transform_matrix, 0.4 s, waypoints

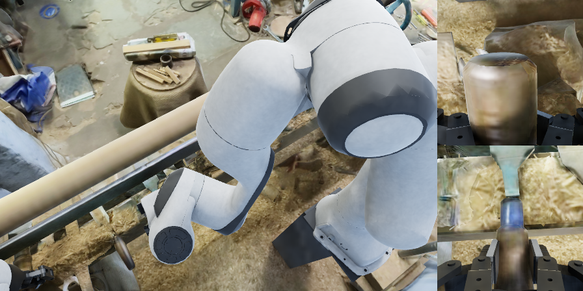R 274 97 22, 43 -4 -90, -6 -100 1, 25. L 277 440 94, 0 0 -100, 11 99 0, 0. Camera 30 78 865, 37 -23 -90, -54 -84 -1
right matrix: 0.903 -0.063 0.426 0.274 -0.053 -0.998 -0.036 0.097 0.427 0.010 -0.904 0.022; gripper: 0.025
left matrix: -0.994 0.112 -0.001 0.277 0.112 0.994 0.002 0.440 0.001 0.002 -1.000 0.094; gripper: 0.000

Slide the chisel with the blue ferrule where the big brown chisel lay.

right matrix: 0.899 -0.061 0.433 0.278 -0.052 -0.998 -0.033 0.101 0.434 0.007 -0.901 0.025; gripper: 0.000
left matrix: -0.994 0.112 0.000 0.277 0.112 0.994 0.002 0.440 0.000 0.002 -1.000 0.094
